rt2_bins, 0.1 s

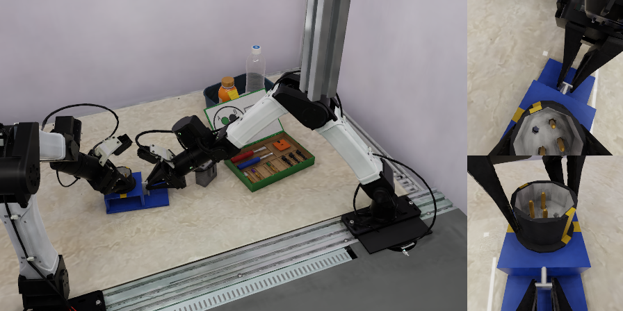R 295 124 42, 16 84 -51, 98 -18 0, 16. L 307 195 77, 18 -67 -72, -96 -28 1, 56. Camera -643 245 909, 72 -27 -64, -36 -93 -1

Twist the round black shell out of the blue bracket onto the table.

0 128 128 128 128 128 128 255 128 128 128 128 128 136 212
